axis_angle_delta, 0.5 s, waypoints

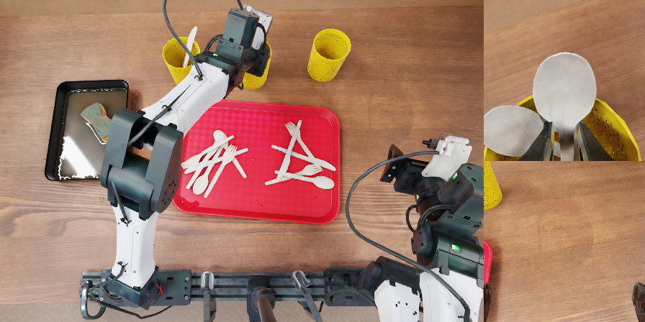R 251 -324 164, 82 -20 -54, -24 -97 0, 95. L 549 -7 109, 67 -31 -68, -41 -91 0, 18. Camera 55 30 790, 29 0 -96, -2 -100 -1

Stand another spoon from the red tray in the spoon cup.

right position: 0.0 0.0 0.0; rotation: 0.76 -0.01 0.65 0.1
left position: 0.0 -0.1 0.8; rotation: -0.04 -0.71 -0.70 0.7; gripper: 3.8
